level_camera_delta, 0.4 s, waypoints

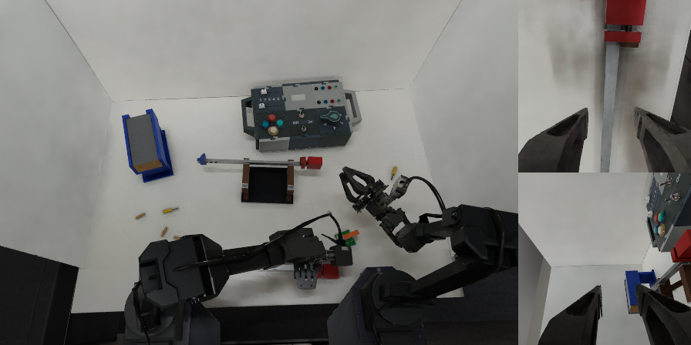R 220 792 332, -62 0 79, -2 100 -1, 31. L 107 926 124, 0 100 0, -2 0 -100, 40. Camera 1017, -1 92 39, 100 1 0

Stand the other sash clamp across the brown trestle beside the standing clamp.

R500500500500500500501 L497575497500500500499
